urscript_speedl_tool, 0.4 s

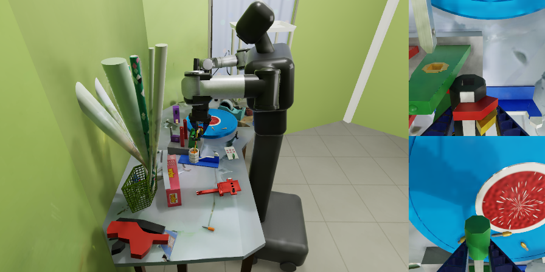R -12 753 1390, -5 96 -27, 98 0 -18, 22. L -24 750 1130, -1 100 0, 98 1 -18, 42. Camera 886, 0 57 82, 100 0 0

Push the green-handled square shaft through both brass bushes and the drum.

speedl(in_tool([0.000, 0.000, 0.000, 0.00, 0.00, 0.00]), a=5) # right
rq_move(255) # right
speedl(in_tool([0.000, -0.010, 0.002, 0.00, 0.00, 0.00]), a=5) # left
rq_move(255) # left
